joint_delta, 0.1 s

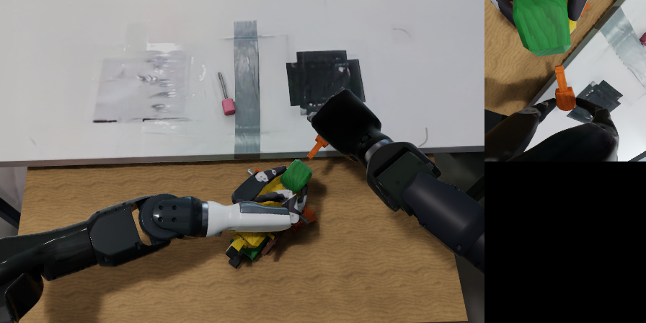R joints -56 -41 59 3 -45 9 21, 554 -147 100, 33 -4 -94, 68 70 21, 26, tips 0 103 169, 1 147 186, -13 98 116, -31 103 119, -51 105 116. L joints -54 29 -71 7 136 1 23, 469 -86 103, 81 -48 -33, -57 -79 -24, 37, tips 36 88 175, 37 142 185, 37 94 119, 53 96 115, 70 102 112. Camera 126 -17 905, 42 2 -91, 4 -100 0

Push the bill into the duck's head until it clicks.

R501501504477493519523474t500500500i500500500 L500500500500500500500463t500500500m500500500l500500500
